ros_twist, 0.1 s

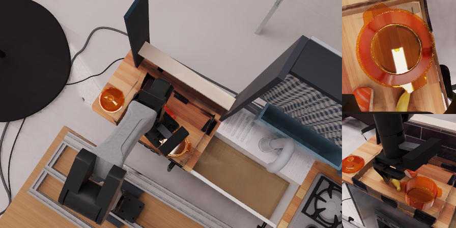R 262 20 16, -8 -25 -96, -97 26 1, 45. Camera 196 -83 953, 13 7 -99, 53 -85 1

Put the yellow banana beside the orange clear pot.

twist: {linear: {x: 0.000, y: 0.000, z: 0.000}, angular: {x: 0.00, y: 0.00, z: 0.00}}
gripper: {position: 0.042}
